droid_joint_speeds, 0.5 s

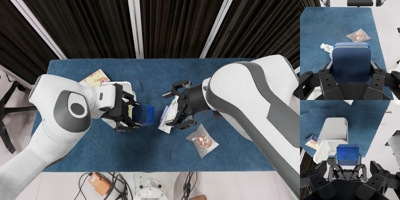R joints 14 -23 -4 -145 50 117 26, 390 -31 324, -5 70 -71, -100 -7 0, 85. L joints -18 -22 9 -154 -54 128 69, 387 64 257, 4 -70 -71, -100 -6 1, 62. Camera 204 10 864, 37 2 -93, 5 -100 0

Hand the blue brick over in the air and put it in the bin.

[0.02, 0.03, 0.01, -0.01, 0.03, 0.04, -0.01, 0.00, 0.00, 0.00, -0.01, 0.00, 0.00, 0.00, 0.00, 0.74]
